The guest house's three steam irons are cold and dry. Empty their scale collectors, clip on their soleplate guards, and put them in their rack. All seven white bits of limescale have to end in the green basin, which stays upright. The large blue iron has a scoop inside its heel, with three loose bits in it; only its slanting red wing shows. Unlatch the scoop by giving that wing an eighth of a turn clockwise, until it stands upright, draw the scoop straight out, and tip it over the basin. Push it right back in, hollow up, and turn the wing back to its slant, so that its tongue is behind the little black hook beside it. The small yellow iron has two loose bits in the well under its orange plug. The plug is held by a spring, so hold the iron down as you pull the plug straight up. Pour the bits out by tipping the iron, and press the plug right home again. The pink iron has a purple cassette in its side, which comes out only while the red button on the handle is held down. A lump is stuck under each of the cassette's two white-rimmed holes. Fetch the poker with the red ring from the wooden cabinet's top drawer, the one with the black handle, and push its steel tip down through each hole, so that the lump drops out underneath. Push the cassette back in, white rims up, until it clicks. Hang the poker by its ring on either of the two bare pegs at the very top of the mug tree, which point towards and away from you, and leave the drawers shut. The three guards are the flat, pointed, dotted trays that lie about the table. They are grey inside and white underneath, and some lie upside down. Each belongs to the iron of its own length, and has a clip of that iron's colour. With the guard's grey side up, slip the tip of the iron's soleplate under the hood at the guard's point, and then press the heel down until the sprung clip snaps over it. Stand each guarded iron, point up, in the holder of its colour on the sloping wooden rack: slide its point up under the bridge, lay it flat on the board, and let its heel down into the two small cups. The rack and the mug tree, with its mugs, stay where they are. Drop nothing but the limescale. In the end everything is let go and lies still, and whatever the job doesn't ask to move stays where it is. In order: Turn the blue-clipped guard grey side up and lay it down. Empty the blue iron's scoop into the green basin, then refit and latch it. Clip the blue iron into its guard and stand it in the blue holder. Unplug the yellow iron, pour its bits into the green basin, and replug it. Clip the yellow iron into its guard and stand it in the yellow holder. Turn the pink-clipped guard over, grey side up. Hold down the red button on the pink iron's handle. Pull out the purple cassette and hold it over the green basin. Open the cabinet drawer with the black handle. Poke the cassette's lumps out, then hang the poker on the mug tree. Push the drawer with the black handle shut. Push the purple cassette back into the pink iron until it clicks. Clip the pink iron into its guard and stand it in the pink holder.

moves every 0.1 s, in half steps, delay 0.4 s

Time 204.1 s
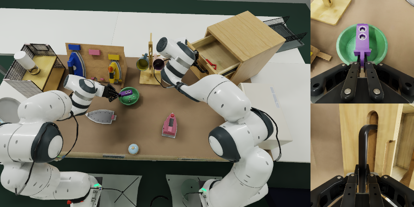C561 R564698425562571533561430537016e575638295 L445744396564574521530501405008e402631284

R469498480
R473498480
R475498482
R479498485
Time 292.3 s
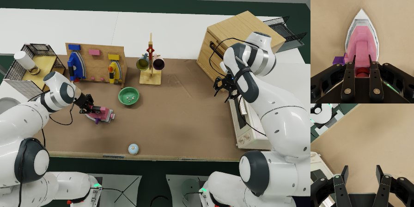C561 R589696362481594472424503564058e590625263 L406746368532594495513501599025e397627266

L499536482502498506490
L499532484
L497532484
L497532484
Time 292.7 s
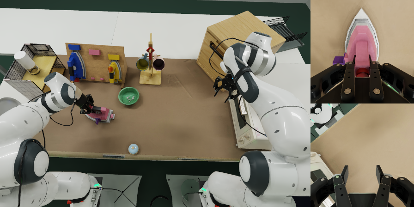C561 R589696362481594472424503564058e590625263 L406746368531595495513500599025e397627266

L497532484
L497532484
L497532486
L497532486
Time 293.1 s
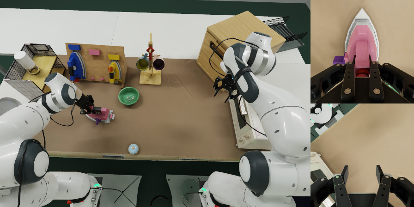C561 R589696362481594472424503564058e590625263 L407747368531595496513500599025e397627266

L497532486
L499520486
L499506488
L498476494500498502490
L500444498
L497420516504512502490
L498400536510524505490
L491400568519546509490
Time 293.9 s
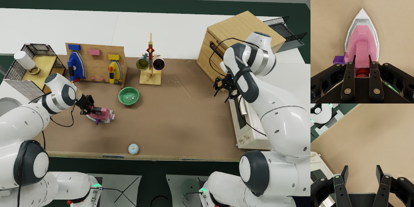C561 R589696362481594472424503564058e590625263 L407747367531595496513500599025e397627265

L488410591525564514490
L489422605529578516490
L488434615527584518490
L488442619525588520490
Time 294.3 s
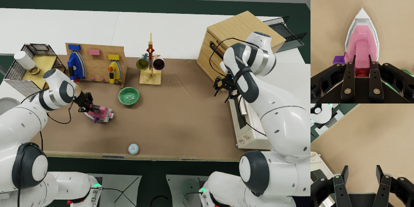C561 R589696362481594472424503564058e590625263 L405739369528596496520498598025e397627263

L488444623523588520490
L487442625521590521490
L487440627521590521490
L485438627518590523490
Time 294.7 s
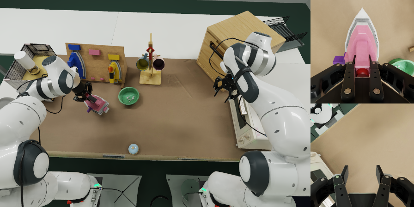C561 R589696362481594472424503564058e590625263 L403728382518598502556488582025e398627266

L485438627518590523490
L487440627516588523490
L489444626515586521490
L494474610517564515490
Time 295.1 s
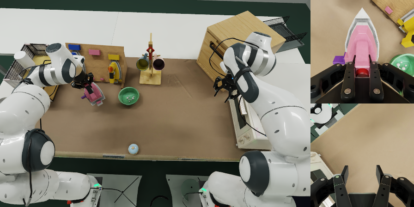C561 R589696362481594472424503564058e590625263 L400721398508599508587489548025e398629276

L500504594519542509490
L503530578522522505490
L505542569524512502490
L506538557524508500490
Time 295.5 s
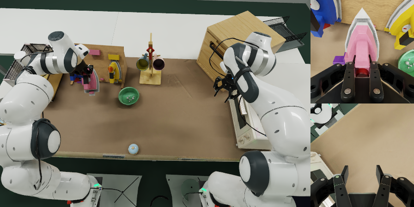C561 R589696362481594472424503564058e590625263 L397714414502599515600497506025e399631285

L509532547522506498490
L508518535518504497490
L508506527516502495490
L509496519512502495490
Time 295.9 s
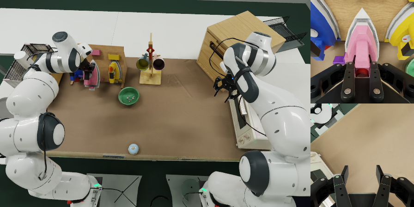C561 R589696362481594472424503564058e590625263 L397719425500597524600501494025e399634291

L509490513510502495490
L509488511506502494490
L509488509506502494490
L509488509506502494490
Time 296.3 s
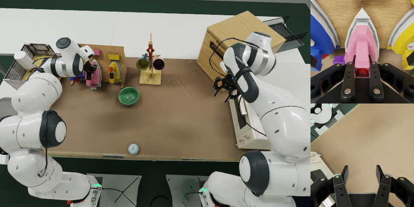C561 R589696362481594472424503564058e590625263 L397724429500595530600502493025e400635294

L509488509506502494490
L508488507504502496490
L504492502
L502494500
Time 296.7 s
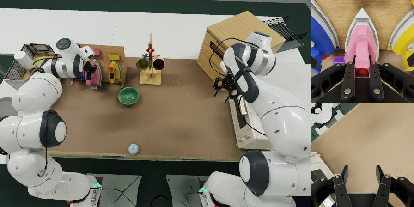C561 R589696362481594472424503564058e590625263 L397724430500595531600503493025e400635294

L500494498
L500494498
L500496498
L500496498
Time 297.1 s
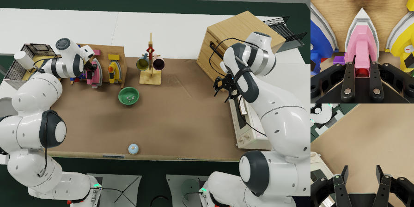C561 R589696362481594472424503564058e590625263 L398724431502594533600501492025e399635294

hold
hold
hold
hold
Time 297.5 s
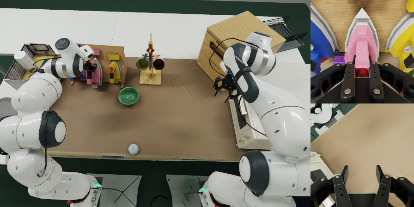C561 R589696362481594472424503564058e590625263 L398723431502594534600501492025e399635294

L500506502502498498490
L500510506506498498490
L501510512510498499490
L501508516512500499490
L501502520514500499490
L502498522516500499490
L502494522516500499490
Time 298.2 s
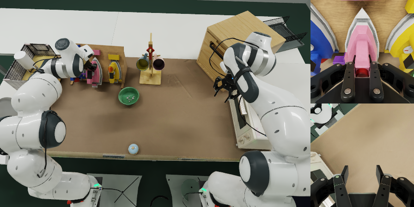C561 R589696362481594472424503564058e590625263 L398723432502594535600501492025e399635293

L502492522516500499490
L503492520514500499490
L501490520514500499490
L501492518514500499490
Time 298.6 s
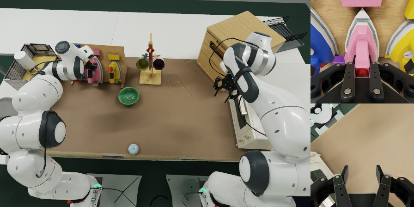C561 R589696362481594472424503564058e590625263 L398723434503591540600501492025e399635293

L501492516512500499490
L501496510508500499490
L502500506
L502500504
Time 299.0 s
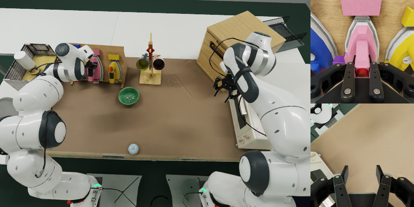C561 R589696362481594472424503564058e590625263 L398722437503588547600501492025e399635293

L502500504
L502500504
hold
hold
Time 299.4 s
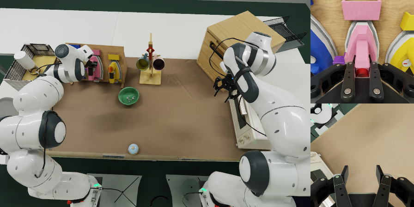C561 R589696362481594472424503564058e590625263 L398721439504587550600500492025e399635293

hold
hold
hold
hold
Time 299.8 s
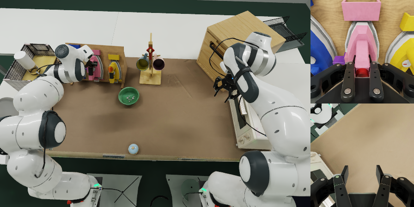C561 R589696362481594472424503564058e590625263 L398720439504586551600500492025e399635293

hold
L500502504504500500490
L500504506506500500490
L498508506508500501490
L498510506510500499490
L498510506510500499490
